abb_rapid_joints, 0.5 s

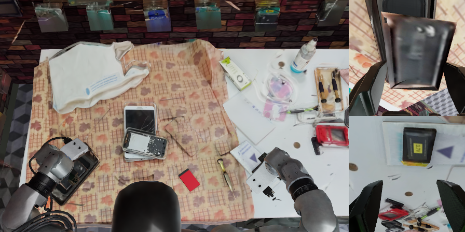R joints -73 -104 81 -10 -16 -18 56, 224 -330 100, 14 -22 -97, 80 60 -2, 57. L joints -64 78 -52 -8 -21 81 -62, 240 272 64, -3 -1 -100, -67 -74 3, 62. Camera -5 -28 1027, 40 -2 -92, -4 -100 0
T_ROB_R: MoveAbsJ [-72.5,-104.1,81.0,-9.8,-15.9,-18.0,55.7], vmax, fine, tool0;
T_ROB_R: g_MoveTo 56.9;
T_ROB_L: MoveAbsJ [-63.7,77.7,-52.4,-7.7,-21.4,80.9,-62.0], vmax, fine, tool0;
T_ROB_L: g_MoveTo 62.3;

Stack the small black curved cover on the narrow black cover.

T_ROB_L: MoveAbsJ [-63.1,77.2,-50.6,-5.2,-22.0,81.6,-60.7], vmax, fine, tool0;
T_ROB_L: g_MoveTo 21.9;
